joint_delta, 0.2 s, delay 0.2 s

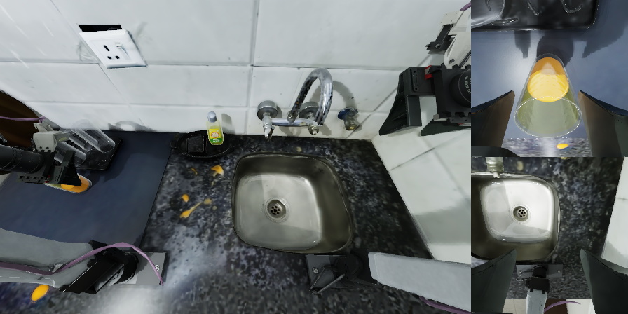R joints -11 87 110 -88 -4 -10, 274 -355 297, 43 0 -90, 0 -100 0, 87. L joints 49 105 78 -55 11 50, 234 566 73, 24 -2 -97, -4 -100 1, 87. Camera 53 2 543, 51 1 -86, 1 -100 0

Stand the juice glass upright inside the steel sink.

L499501500500498496496
